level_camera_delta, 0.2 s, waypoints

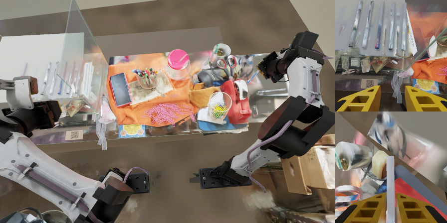R 391 621 447, -6 85 52, 62 44 -64, 8. L -348 458 206, -5 71 70, 99 -4 11, 25. Camera 798, -1 93 38, 100 1 0

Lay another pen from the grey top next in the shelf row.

R449463491513494508492 L530503490501501493501
